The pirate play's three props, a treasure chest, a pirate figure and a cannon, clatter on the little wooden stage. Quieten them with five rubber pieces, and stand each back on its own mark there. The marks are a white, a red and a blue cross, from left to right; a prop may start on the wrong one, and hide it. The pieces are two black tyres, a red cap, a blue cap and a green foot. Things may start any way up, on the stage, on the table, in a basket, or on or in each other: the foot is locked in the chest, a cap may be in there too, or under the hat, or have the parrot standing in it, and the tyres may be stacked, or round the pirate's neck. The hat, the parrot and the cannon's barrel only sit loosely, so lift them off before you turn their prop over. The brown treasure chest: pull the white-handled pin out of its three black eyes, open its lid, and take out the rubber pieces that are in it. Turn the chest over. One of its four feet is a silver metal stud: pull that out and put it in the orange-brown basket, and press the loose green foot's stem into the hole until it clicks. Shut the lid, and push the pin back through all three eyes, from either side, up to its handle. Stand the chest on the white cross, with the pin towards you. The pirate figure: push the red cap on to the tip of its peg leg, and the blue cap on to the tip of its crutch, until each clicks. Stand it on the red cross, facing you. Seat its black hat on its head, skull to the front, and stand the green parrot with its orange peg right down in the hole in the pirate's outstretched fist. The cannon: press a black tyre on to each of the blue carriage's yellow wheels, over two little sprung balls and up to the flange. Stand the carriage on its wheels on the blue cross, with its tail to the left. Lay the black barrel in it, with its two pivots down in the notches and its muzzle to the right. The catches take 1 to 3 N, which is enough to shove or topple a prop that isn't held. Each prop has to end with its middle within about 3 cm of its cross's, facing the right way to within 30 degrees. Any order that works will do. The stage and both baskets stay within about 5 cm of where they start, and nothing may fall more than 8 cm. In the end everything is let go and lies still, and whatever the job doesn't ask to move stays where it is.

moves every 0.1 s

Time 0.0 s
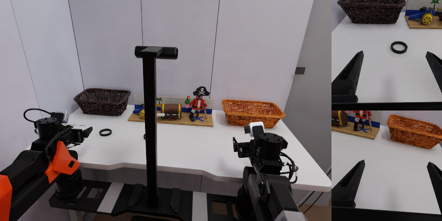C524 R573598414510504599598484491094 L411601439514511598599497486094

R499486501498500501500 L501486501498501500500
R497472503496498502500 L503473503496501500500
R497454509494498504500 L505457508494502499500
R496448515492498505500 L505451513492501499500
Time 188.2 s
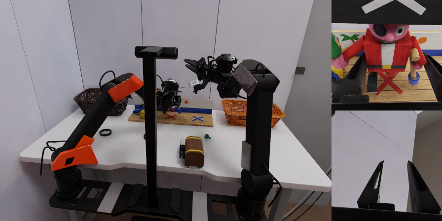C524 R519544485422476558477425438034 L507601516517528594599494484077

L501509502
L500510501
L500509501
L500508501500499500490
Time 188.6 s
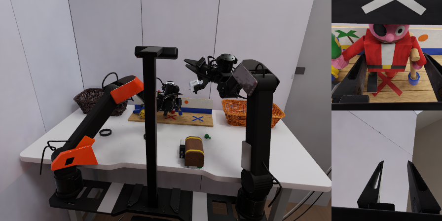C524 R519544485422476558477425438034 L508604517517527595599494484077

L500508501
L500507501
L499504500
L498501499
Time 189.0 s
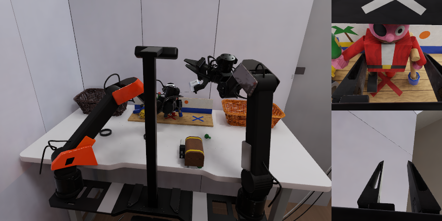C524 R519544485422476558477425438034 L508606517517527595599494484077

L498499499
L498499499
L498498500
L499498500
L499498500
L500498500
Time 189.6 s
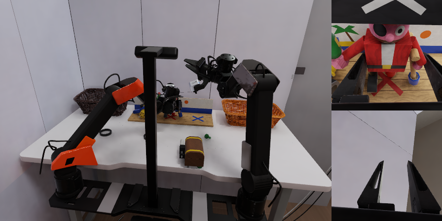C524 R519544485422476558477425438034 L508606517516527595599494485077

hold
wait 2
R499502502496500502500 L503502499501499500490
R499505503492500504500 L507504497502498501490
R498508504487500506537 L508508497
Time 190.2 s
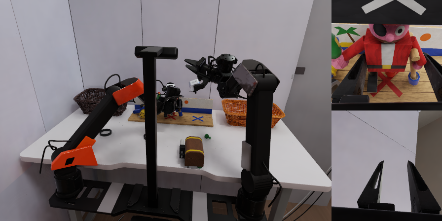C524 R520545486423477560480420443041 L508606517514525596599494487077

R497510505483500508537 L506512497
R497510505482500509524 L502510500499501501514
R495510504483500509505 L501506500499500501508
R495510504483500509500 L501504500500500501506
